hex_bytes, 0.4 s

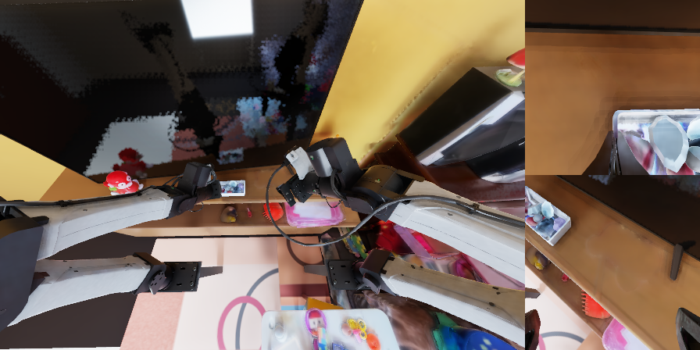R 86 410 230, -44 75 49, 74 0 67, 97. L -198 549 276, 10 82 57, 98 -17 7, 2. Camera 576, -1 85 52, 100 1 0

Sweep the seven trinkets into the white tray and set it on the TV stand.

7F880280680080080000D8028097FF800800800FFF
